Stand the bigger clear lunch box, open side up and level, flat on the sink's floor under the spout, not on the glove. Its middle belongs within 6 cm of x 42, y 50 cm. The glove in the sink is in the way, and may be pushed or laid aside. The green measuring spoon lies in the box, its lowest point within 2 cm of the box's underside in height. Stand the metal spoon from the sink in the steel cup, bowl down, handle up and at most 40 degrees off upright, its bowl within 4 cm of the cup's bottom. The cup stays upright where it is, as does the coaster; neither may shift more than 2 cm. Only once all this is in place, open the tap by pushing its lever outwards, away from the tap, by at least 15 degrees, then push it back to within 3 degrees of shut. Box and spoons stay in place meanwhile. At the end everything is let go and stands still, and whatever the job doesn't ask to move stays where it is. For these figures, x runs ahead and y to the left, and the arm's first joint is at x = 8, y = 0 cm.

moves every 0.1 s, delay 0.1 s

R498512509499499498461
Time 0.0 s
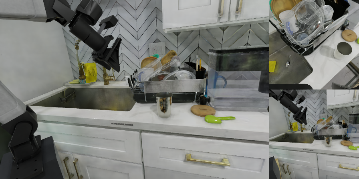C518 R480521384559567545560501420073

R496524518497497496461
R491538520494497497475
R488552516491498499500
R491553515490499498509
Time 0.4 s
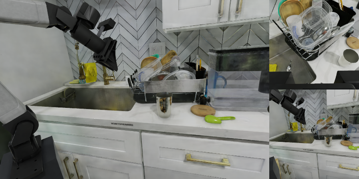C518 R480523392562561550564497424031

R492555516490500498500
R494548507490501501500
R493550506489502501500
R494549509490501499500
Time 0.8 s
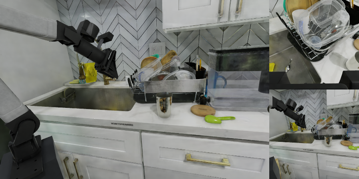C518 R478533400563560550567491426033

R491555515490500498500
R491550505490501500500
R492551503489502500500
R493549507490502498500
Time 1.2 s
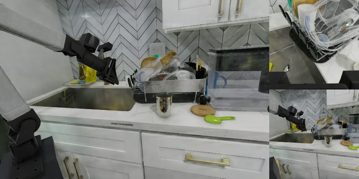C518 R477543407565558549567485428033

R491556512490501498500
R490551502489501500500
R491550500489502501500
R493548504491502499500
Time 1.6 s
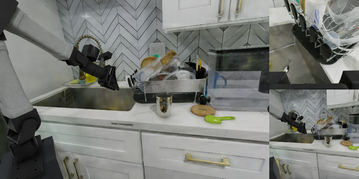C518 R475552414567557548568480429033

R491554510491501499500
R490549501490501500500
R492549499489501501500
R495548504491500501500
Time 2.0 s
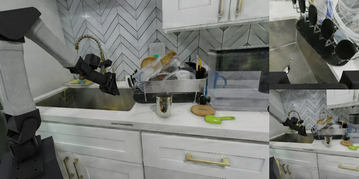C518 R474562421568556547568475431033

R494553510490499502500
R495541506492499502500
R497534512494499501500
R500532518496498501500
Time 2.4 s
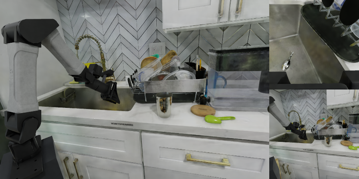C518 R473575424566561544570472434033

R500541522495497502500
R497536511494498503500
R496537511494497504500
R497538517495495505500
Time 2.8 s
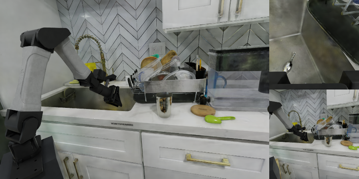C518 R474584430565563543571471435033

R496545522494494506500
R494539513494495505500
R494539512494494506500
R495541515493493506500
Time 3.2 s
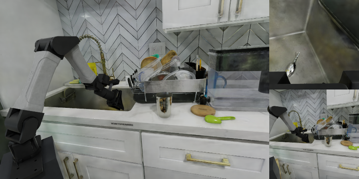C518 R475592437562566543573472438033

R496547520493492507500
R494541509493494506500
R494542508492494507500
R496540509493494507500
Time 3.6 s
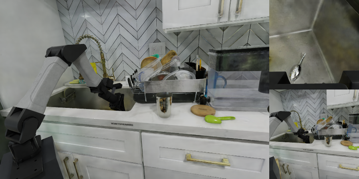C518 R476601444556570544577474442033

R497540513494494507500
R495539507493494506500
R495535502494495505500
R495531500494495505500
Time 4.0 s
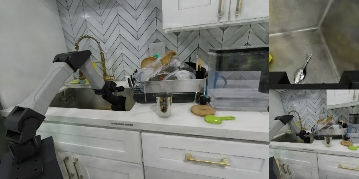C518 R476609450551574545581477446033

R495529499494496505500
R495528498495496504500
R496527496495497504500
R496527494494497504500
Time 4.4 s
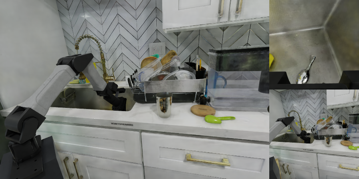C518 R476612453548575545583478449033

R496527495494497504500
R497527495494497504500
R497526493495497503500
R497523491495498503500
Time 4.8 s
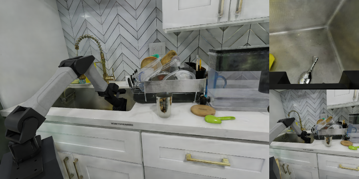C518 R476615455546577545584479450033

R497521489495499503500
R497520489495499502500
R497519489495499502500
R497520488495499502500
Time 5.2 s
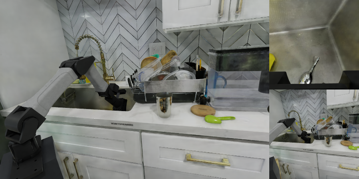C518 R476616455545577545585479451033

R497518489496499502500
R499511492497499502500
R500504495
R501501498
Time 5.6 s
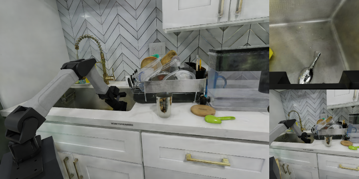C518 R475620453543580543586479453033

hold
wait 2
R505502505501502500500
R511504510501503501500
R522506519503506502500
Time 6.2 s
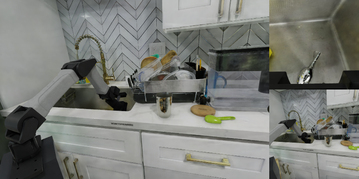C518 R476621453542580542586479453033

R530507525505508503500
R531506526506509503500
R527507525506508503500
R521508522505507503500
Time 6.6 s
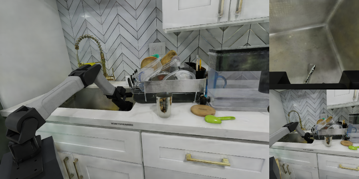C518 R487624461544580541582482446033

R516509520504506503500
R509506513504504502500
R506507509504503502500
R504508507503503501500
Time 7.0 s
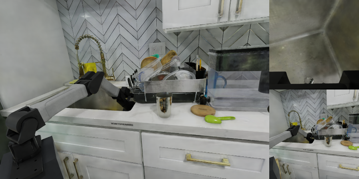C518 R490627465543580541581485443033

R505509507502503501500
R503508504501503501500
R502507503501502501500
R503507503
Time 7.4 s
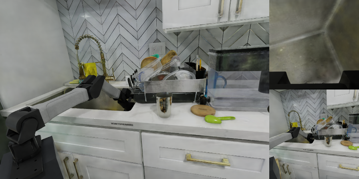C518 R491630466543580541581486443033

R503506503502502500500
R503508503502502500500
R502507502
R502504502
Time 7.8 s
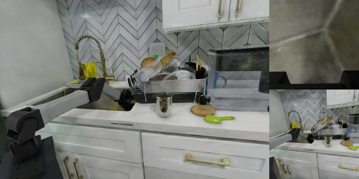C518 R492633467543580541581486442033

R501503501
R501502501
R501502501
R501503500
R501502500
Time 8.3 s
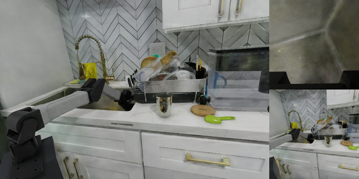C518 R492633467543580542580486442033

R501503500
R500503500
R500502499
R500503499
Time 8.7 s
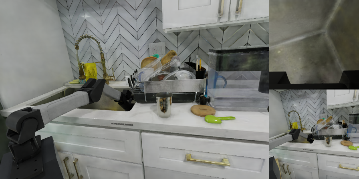C518 R492633467544579542580487441033

R500502498
R499502497
R499502497
R499503497499500501467
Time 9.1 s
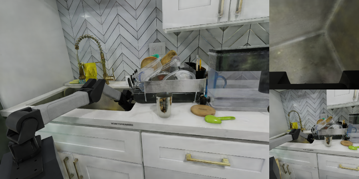C518 R492633468544579543580488441033

R499502497499500501467
R499502498499500500482
R500501498499500500492
R500501498499500500492
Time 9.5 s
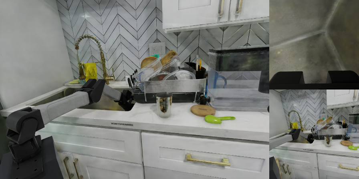C518 R492633468544579543579488440008

R500500498499500500492
R500501498
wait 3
R496495499
R491490499
R481479499
R471466500498500499492
R463448503500498494492
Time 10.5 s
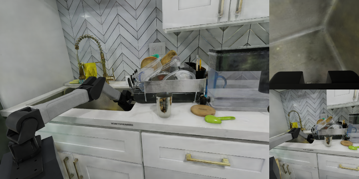C518 R490633464543581540579487440008

R456430511503496488492
R469432522506496489492
R472421527508495485492
R487434524509497487492
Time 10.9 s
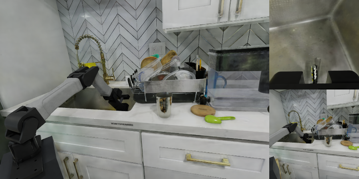C518 R476626460546581536580479444008

R485428512506497483492
R489420506508498482492
R494429506507499485492
R493420510509498485492
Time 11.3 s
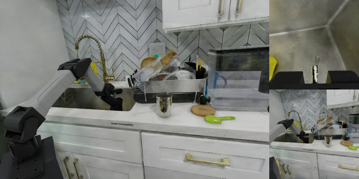C518 R471612458556573538578468446008

R496413507511498486492
R497427504509499489492
R500421505511499489492
R501416501512500489492
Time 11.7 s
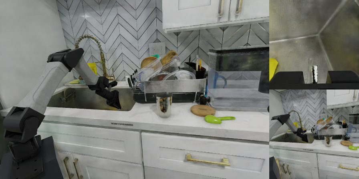C518 R471598456562567540575463445008

R501408494513500488492
R500422502512499490492
R502420501513500491492
R503419495513500491492
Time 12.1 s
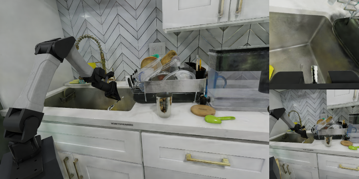C518 R472578452569557544571461441008

R505413486513501491492
R505427494512500492492
R507424493513501492492
R511427483512503493492
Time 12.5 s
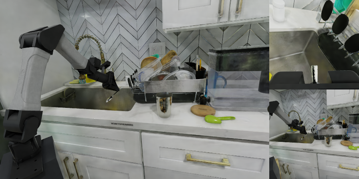C518 R473561449572549548568462437008

R516422474513504493492
R520416470514505493492
R521416468515505493492
R521423464514505494492
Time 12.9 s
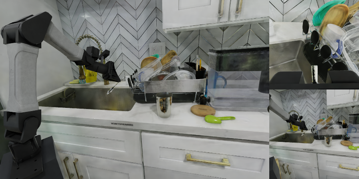C518 R478545441577543548563464431008

R521430461513505495492
R522436459512505496492
R522439459513504496492
R520446463512503497492
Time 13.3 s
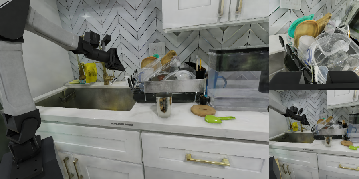C518 R488527427583535543554469422008

R517453467511502497492
R514459471510501498492
R507466482509499498492
R508465481510499497492
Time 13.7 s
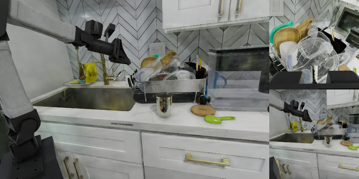C518 R497518413587533538547474416008

R512462479512500496492
R516461474513501495492
R519463472514501493492
R519466474514500492492
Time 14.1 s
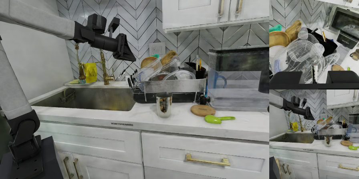C518 R504514406589529536542478412008

R515472477512499493492
R517478479512498492492
R519480480513498491492
R516482482511497491492
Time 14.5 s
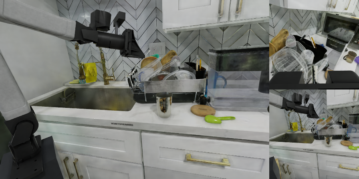C518 R515510395593518533536485408008

R517487484511497490492
R520492486512496489492
R519498489510496491492
R521510491508496492492
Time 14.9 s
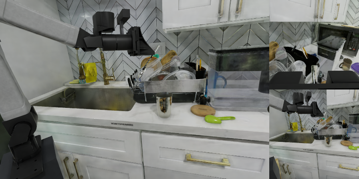C518 R525508386595503531532492405008

R520512495508495491492
R518511496508495491492
R513509497506496493492
R508505500506495494492
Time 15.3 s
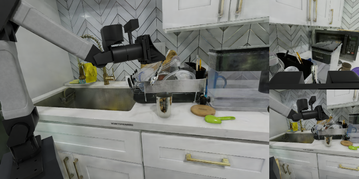C518 R532514382595493531531495405008

R506501502505495494492
R504498502505496494492
R503498503504496495492
R501497503503496496492
